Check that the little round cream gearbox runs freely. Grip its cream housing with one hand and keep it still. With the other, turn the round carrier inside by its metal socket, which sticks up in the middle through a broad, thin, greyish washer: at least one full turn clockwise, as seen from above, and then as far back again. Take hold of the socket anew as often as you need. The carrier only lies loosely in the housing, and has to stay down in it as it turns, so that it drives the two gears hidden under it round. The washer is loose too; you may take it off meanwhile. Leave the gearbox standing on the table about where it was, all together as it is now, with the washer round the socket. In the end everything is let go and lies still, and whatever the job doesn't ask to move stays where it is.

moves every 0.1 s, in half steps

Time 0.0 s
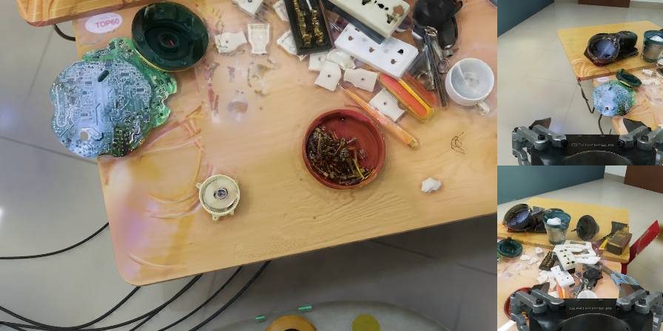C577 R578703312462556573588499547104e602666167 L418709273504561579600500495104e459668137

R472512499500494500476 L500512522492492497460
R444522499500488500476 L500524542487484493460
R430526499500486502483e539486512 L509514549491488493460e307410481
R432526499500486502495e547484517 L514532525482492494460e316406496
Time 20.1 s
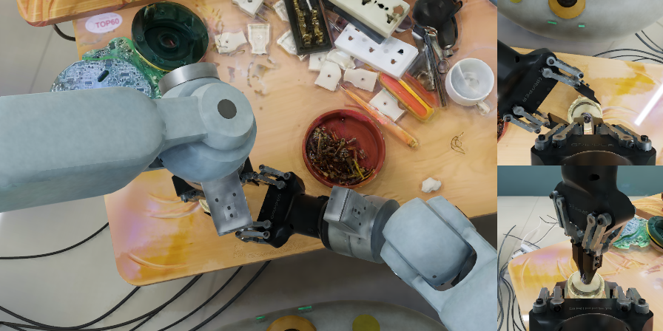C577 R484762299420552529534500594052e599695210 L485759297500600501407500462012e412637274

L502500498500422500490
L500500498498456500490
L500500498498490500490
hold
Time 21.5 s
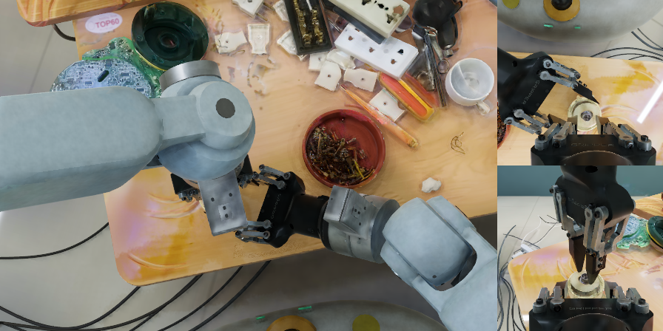C577 R484762299420552529534500594052e599695210 L485758297500600500402500482027e412636274

L500498502500584500500e507484511
L498498502500584502500e507488509
L504498500500580500500
L502498502500576500500
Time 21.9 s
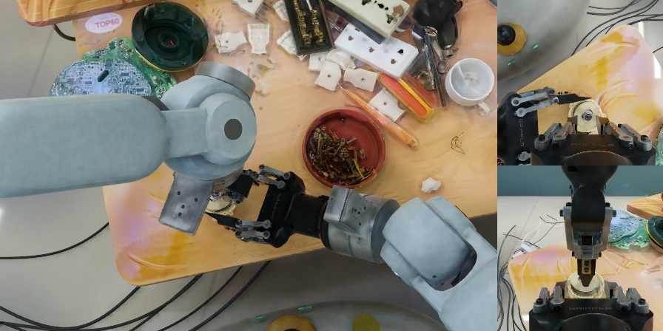C577 R484762299420552529534500594052e599695210 L485758297500600500410500543027e414632277

L498498502500568500500
L498498502500564500500e526454525
L498498500500558500500e533446529
L494496503502556502500
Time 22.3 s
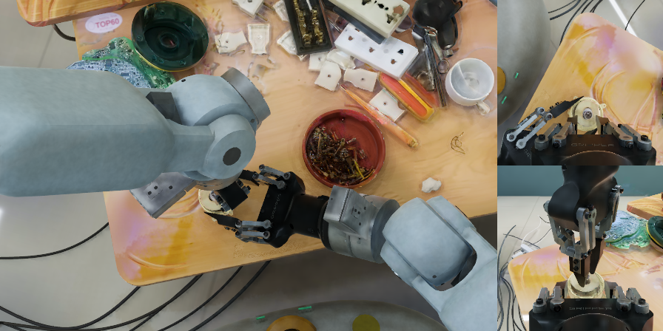C577 R484762299420552529534500594052e599695210 L485758298501600500440501580027e419624282

L494498501502556502500
L498498498500556502500e549444529
L498496498500558502500e567430535
L494496503502562502500
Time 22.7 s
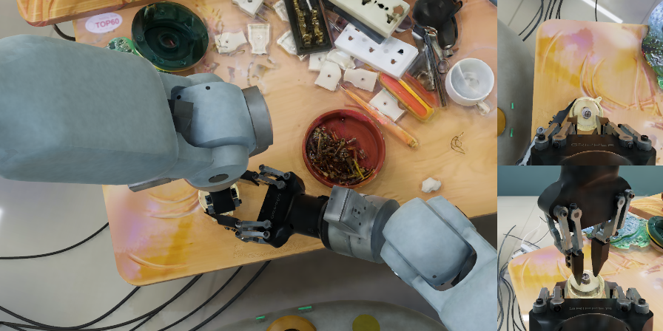C577 R484762299420552529534500594052e599695210 L485758298501600500479500598027e429614287

L492498501500568502500
L496498500498574502500
L494498501500580502500
L492498503502582502500e537474508
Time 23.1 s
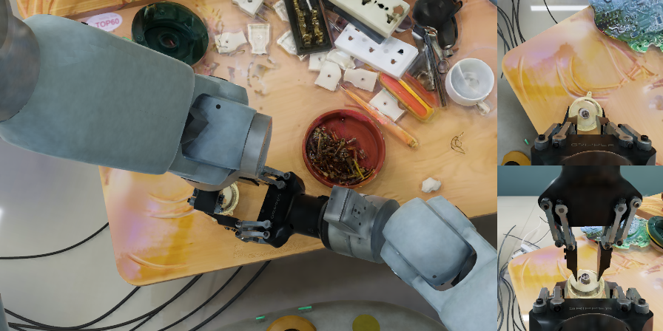C577 R484762299420552529534500594052e599695210 L485758298500600500537500593027e441605291

L492500499500578502500e520486504
L498502496498572500500
L498500500500568500500
L494498503500564502500e516490502
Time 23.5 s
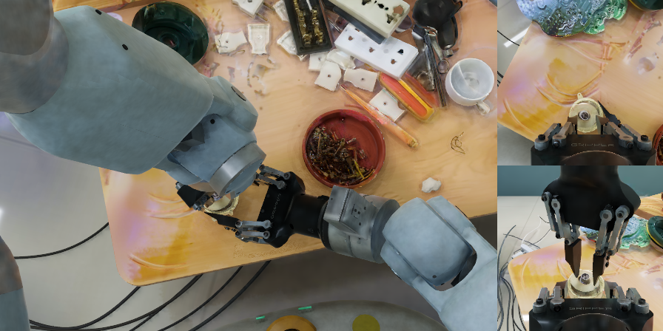C577 R484762299420552529534500594052e599695210 L485759298500600500580500560027e447602291

L494498501500536502500e496500500
L502498498500506500500
L504498498
L504498498
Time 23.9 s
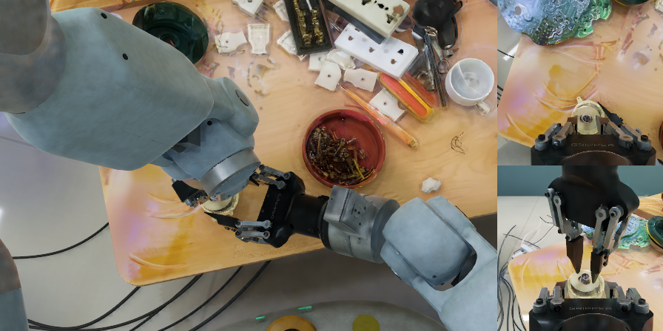C577 R484762299420552529534500594052e599695210 L485758298499600500585501553027e447602291

L504500498
L504500498
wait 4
L498502498500500500494
L498504498500500500494
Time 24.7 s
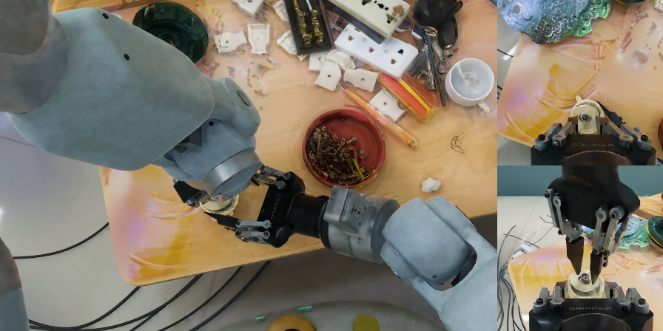C577 R484762299420552529534500594052e599695210 L485759298500600500585501553025e447602291

L498506498
L498506502e478514498
L498504504500500500478e478512498
L498502502500498498478
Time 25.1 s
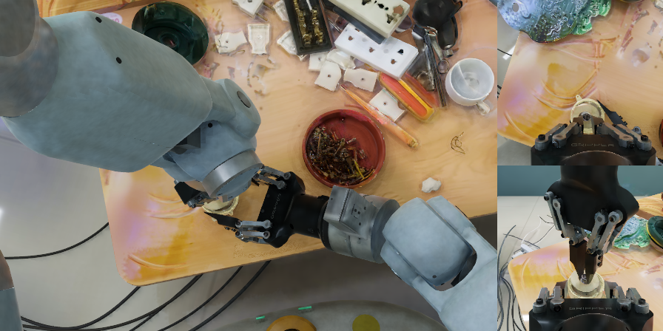C577 R484762299420552529534500594052e599695210 L485759298500600499585501553014e444604291

L498502502500500500487
L498502502500500500489
L498502502502500500489
L498502502502500500489
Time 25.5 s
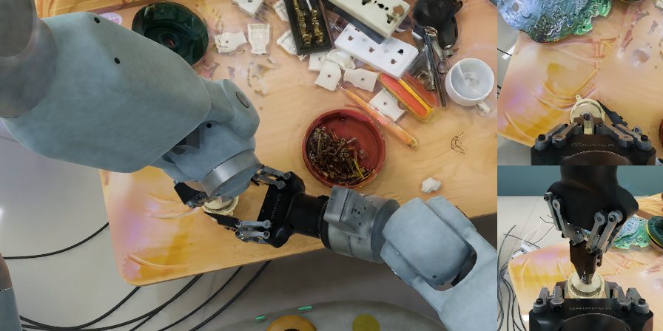C577 R484762299420552529534500594052e599695210 L485759298500600500585500553012e444604291

hold
hold
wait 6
L498502500500462500490
L498502500500426500490
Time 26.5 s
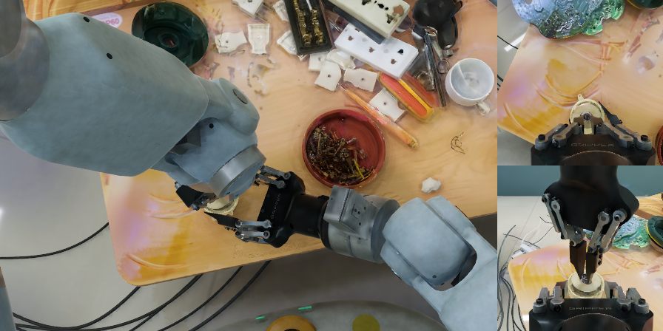C577 R484762299420552529534500594052e599695210 L485759298500600500573500568012e440606290

L500502498500416500490
L502502500500414500490e416564474
L502502498500418498490e421568470
L502502500500422498490
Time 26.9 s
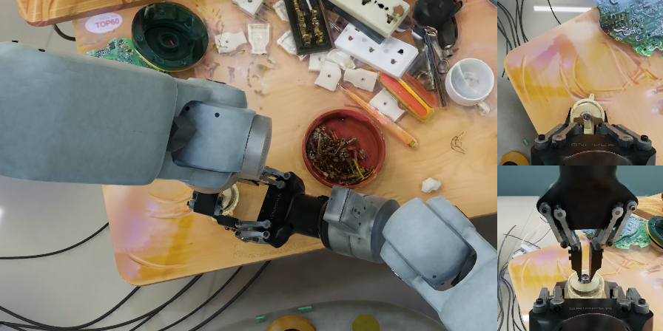C577 R483762299420552529534500594052e599695210 L485759297500600500519500598012e426617286

L502502500500440500490
L502502500500452500490
L502502500500458498490e511488507
L498502502502462500490
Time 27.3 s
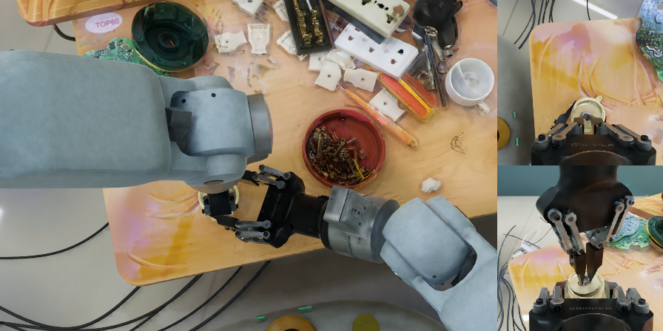C577 R483762299420552529534500594052e599695210 L486759297500600500481500598012e423621284

L498502502502458502490
L500502500500454500490e498506498
L500502502500452500490e492508495
L498502502500450500490
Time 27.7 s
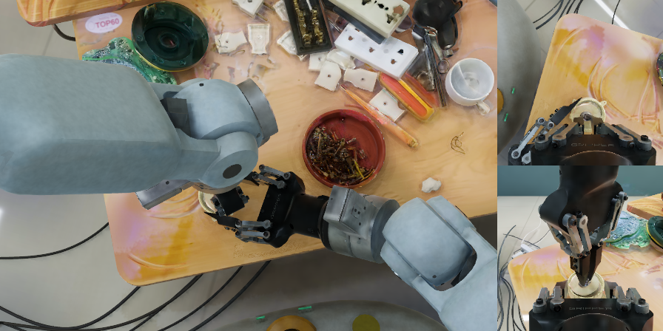C577 R483762299420552529534500594052e599695210 L486759297500600500449500586012e422623283

L500502502500448500490
L500502502500446500490e498502500
L500502502500440500490e504496502
L498502504502436500490
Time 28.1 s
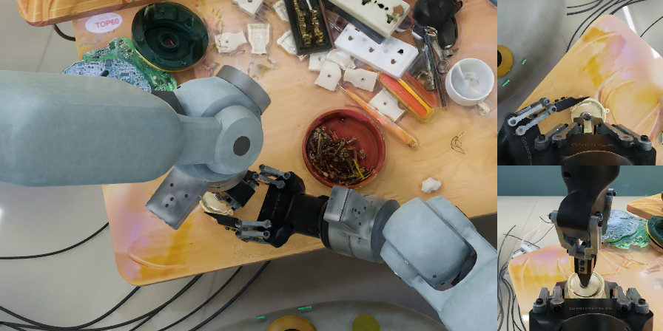C577 R484762299420552529534500594052e599695210 L486759297500600500417500555012e420625282

L498502502502426500490
L498502502500418500490
L498502500500418500490
L498502502500418500490
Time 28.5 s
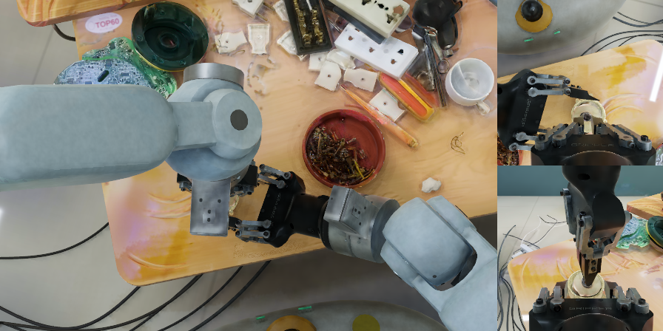C577 R484762299420552529534500594052e599695210 L486759297500600501400500498012e416632278

L498502500500420500490e471554467
L498502500500422500490e473558463
L500502500498422500490
L498502500498424500490
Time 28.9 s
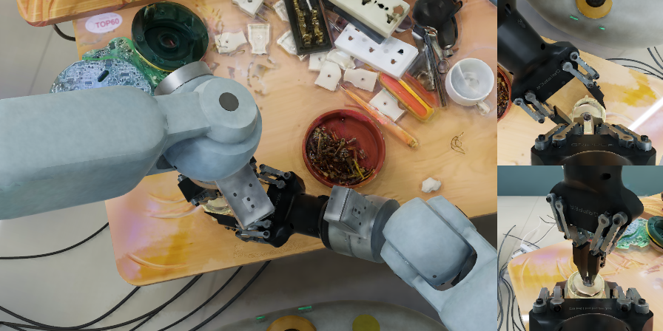C577 R484762299420552529534500594052e599695210 L486759298500600500418500442012e412641273

L498502500500458500490
L498502498500490500490
Le495508493
hold
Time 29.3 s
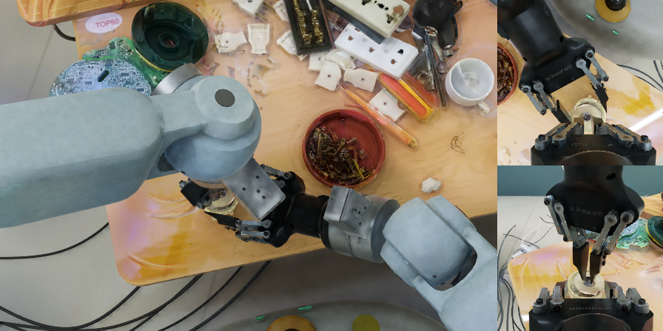C577 R484762299420552529534500594052e599695210 L486759298500600500425500433012e411644271

hold
hold
hold
R500500500498500500514 L498500498500500500517
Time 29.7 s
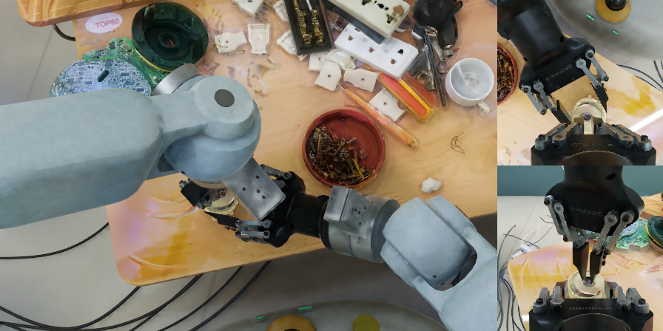C577 R484762299420552529534500594053e599695210 L486759298500600500425500433013e410644271

L498498498500500500517
R502498500500500500525 L498490500500500500514
R504496500500500500518 L496484500500500500506
R527482493500500500510 L496460502
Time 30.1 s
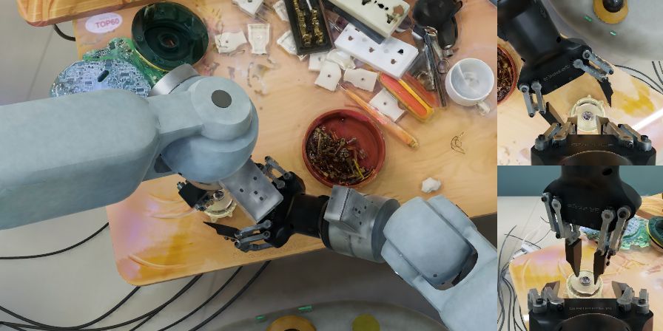C577 R484761299419552528533501594077e601694210 L485757297500600500425500433028e409642270

R550468483e550472481 L496438502
R577454475e569454469 L483416504
R587440470 L470404499
R554462481 L480438502
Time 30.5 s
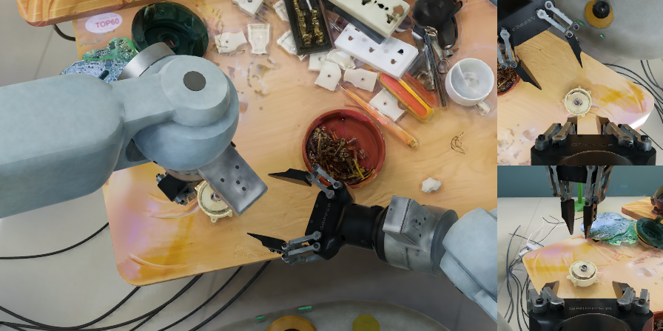C577 R499753294420553528533501594078e612687204 L481742296500600500426500433028e403635267

R515486495 L498478504e491498491
R498496500
hold
L502496502
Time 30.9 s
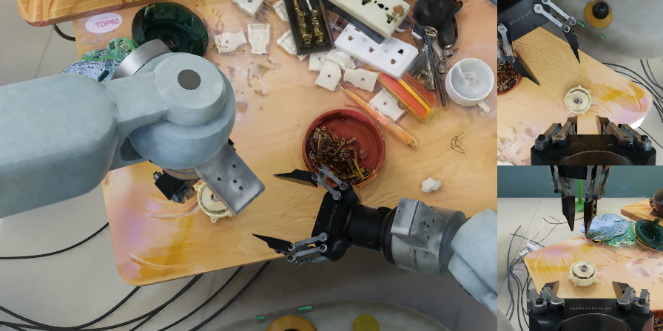C577 R499752293420552528533500594078e613685204 L481741296500600500425500433028e402634266

L502496502
hold
hold
hold
hold
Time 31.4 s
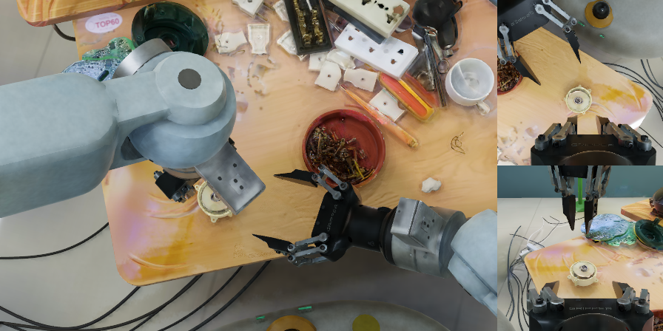C577 R499751293420552528533501594078e613685204 L481741296500600500425500433028e402634266

hold
hold
hold
hold
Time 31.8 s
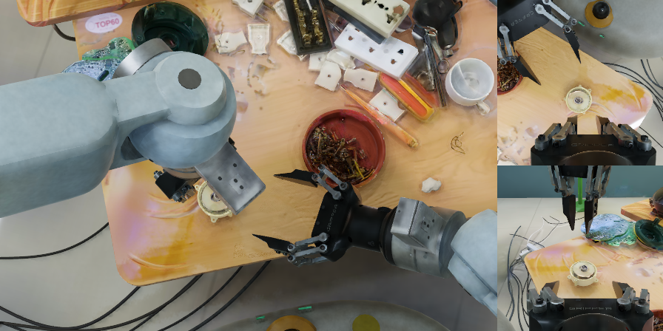C577 R499751293420552528533501594078e613685204 L481741296500600500425500433028e402634266

hold
hold
hold
hold
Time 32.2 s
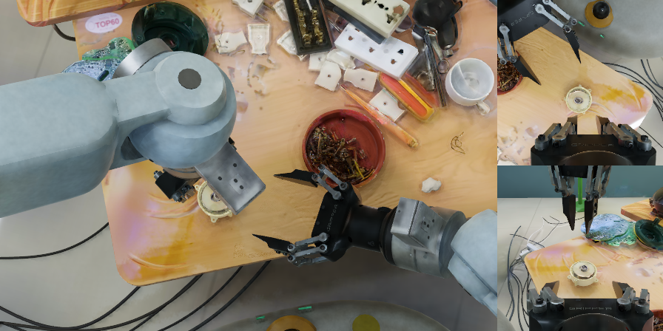C577 R499751293420552528533501594078e613685204 L481741296500600500425500433028e402634266

done
